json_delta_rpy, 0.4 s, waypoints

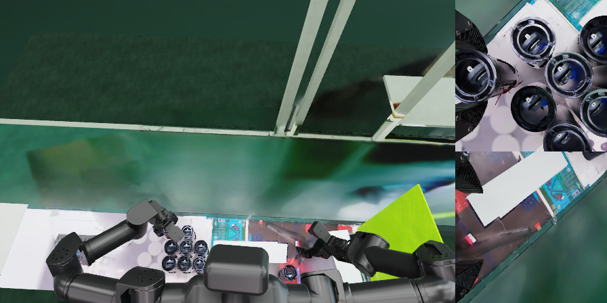R 250 -317 213, 33 38 -86, 77 -64 0, 85. L 312 293 163, 0 0 -100, -72 69 1, 61. Camera -4 28 1489, 48 -1 -88, 1 -100 1

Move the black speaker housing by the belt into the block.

{"right": {"position": {"x": -0.1, "y": 0.2, "z": -0.3}, "rotation": {"roll": -0.2, "pitch": 0.3, "yaw": 0.7}, "grip": 0.82}, "left": {"position": {"x": -3.5, "y": -7.4, "z": -4.2}, "rotation": {"roll": -0.1, "pitch": -0.1, "yaw": -0.2}, "grip": 0.47}}
